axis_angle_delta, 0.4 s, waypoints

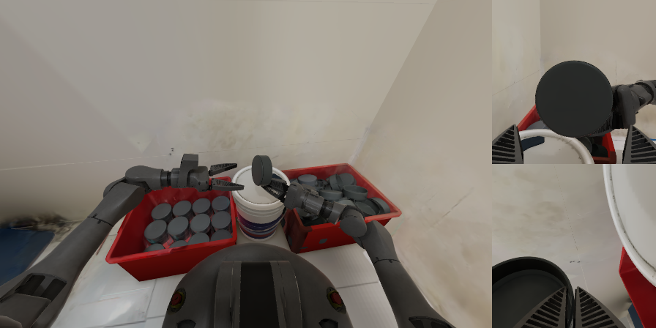R 501 -41 522, 55 84 -1, -24 14 -96, 8. L 486 61 573, 23 -96 -17, -97 -24 0, 119. Base. Camera 41 26 983, 79 0 -62, 0 -100 -1

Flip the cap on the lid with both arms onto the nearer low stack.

right gripper: 0.0
left position: 1.1 -5.3 -1.1; rotation: -0.23 0.62 -0.75 0.5
